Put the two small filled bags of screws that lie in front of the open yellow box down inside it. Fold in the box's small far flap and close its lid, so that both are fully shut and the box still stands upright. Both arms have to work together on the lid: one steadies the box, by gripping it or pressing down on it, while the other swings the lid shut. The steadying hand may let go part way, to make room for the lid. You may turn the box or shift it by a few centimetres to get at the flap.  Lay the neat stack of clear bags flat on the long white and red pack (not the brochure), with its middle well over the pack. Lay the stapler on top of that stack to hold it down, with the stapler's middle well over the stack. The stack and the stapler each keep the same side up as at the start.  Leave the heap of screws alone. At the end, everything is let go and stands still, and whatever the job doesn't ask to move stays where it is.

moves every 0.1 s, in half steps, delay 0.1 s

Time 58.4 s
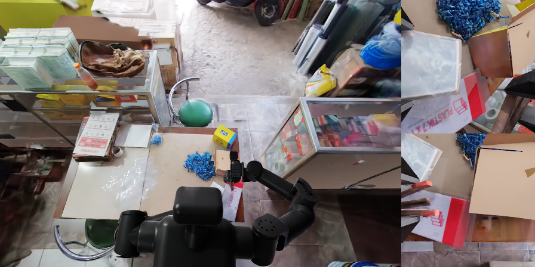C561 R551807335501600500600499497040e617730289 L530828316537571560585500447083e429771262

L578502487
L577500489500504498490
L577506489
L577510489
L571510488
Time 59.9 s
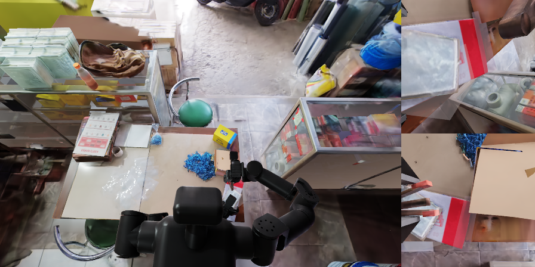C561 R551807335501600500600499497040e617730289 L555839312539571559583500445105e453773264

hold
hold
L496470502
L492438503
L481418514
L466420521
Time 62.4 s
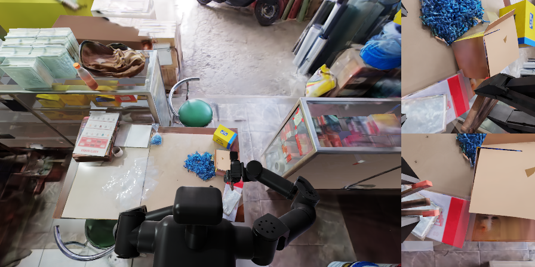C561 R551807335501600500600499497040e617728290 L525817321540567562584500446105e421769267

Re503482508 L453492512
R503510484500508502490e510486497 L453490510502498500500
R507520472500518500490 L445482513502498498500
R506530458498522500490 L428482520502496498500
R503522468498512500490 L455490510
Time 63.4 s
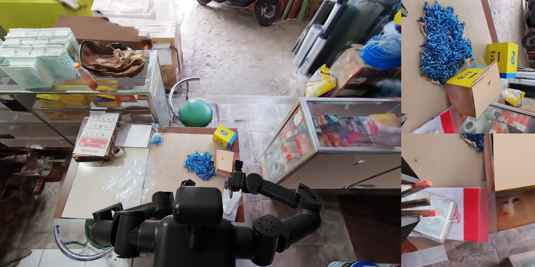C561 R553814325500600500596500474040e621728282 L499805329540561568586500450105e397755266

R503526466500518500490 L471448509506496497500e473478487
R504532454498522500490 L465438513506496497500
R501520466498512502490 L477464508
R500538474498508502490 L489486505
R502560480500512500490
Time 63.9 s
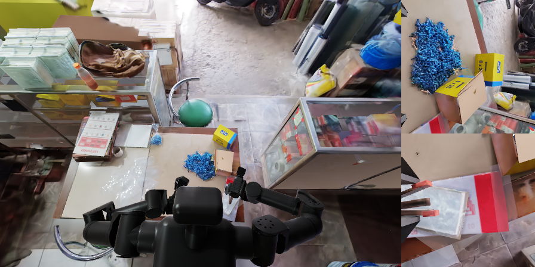C561 R554820318500600500592500461040e622731278 L493795331540558571587500451105e391750265

R500552476498508500490
R497548484
R498558498
R499552494
R497536492
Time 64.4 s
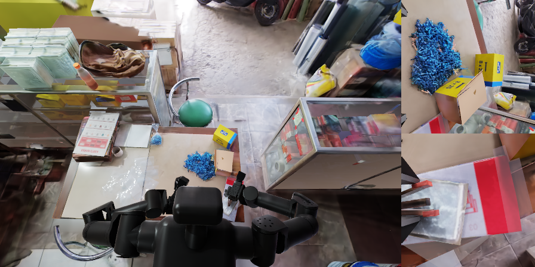C561 R554833316500600501590500457040e620735277 L493795331540558571587500451105e391750265

R496518496498500500519
R498508498498500500519
R498504498500500500516
R498502498500500500505
hold
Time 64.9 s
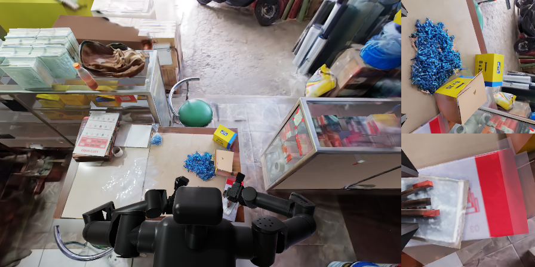C561 R554836316501600500590499456057e618737278 L493795331540558571587500451105e391750265

hold
hold
R498470502500500500507
R498440502500500500507
R501448506502500500505
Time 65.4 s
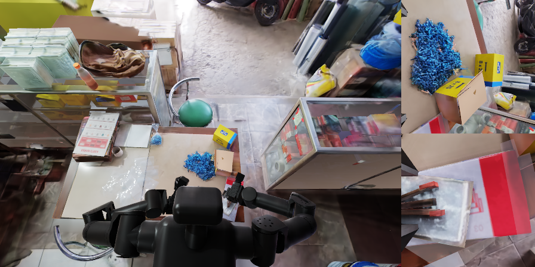C561 R553833315501600499590499457061e619736278 L493795331540558571587500451105e391750265

R509448509502500500512
R515436509500500500511
R513444513502500500507
R518448520502500500517
R526446518502500500516
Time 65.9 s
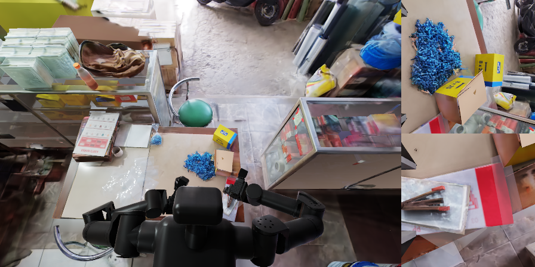C561 R555818316500600498590499457079e624729276 L493795331540558571587500451105e391750265

R530446527504500498511
R519468516
R515474513502500500517
R515474509500500500517
R517472514500502500512
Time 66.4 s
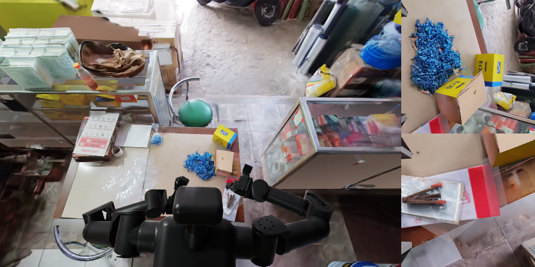C561 R560809320500600499590500457104e627723275 L493795331540558571587500451105e391750265

R515476511
R513482511
R511484509
R509486507
R509486507
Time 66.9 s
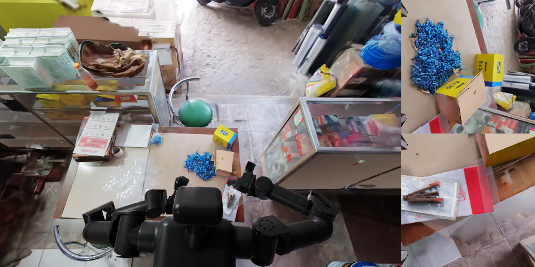C561 R562805322499600499590500456107e628720274 L493795331540558571587500451105e391750265

R509486507
R508488505
R506494503
R504498500
hold
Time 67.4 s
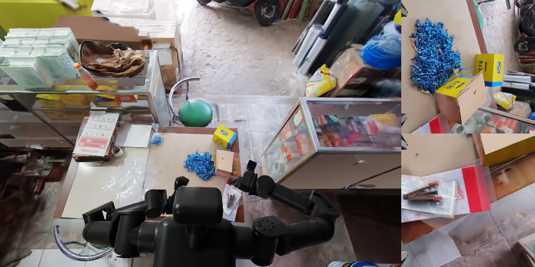C561 R563803323500600499590500456107e629719274 L493795331540558571587500451105e391750265

hold
hold
hold
hold
hold
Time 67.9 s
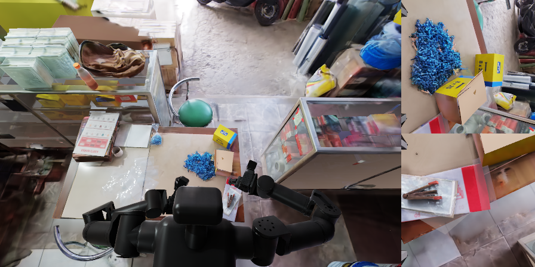C561 R564803323500600499590500456107e629719273 L493795331540558571587500451105e391750265

hold
hold
hold
hold
hold
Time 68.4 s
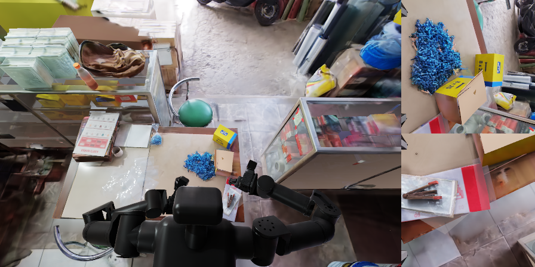C561 R564803323500600499590500456107e629719273 L493795331540558571587500451105e391750265

done
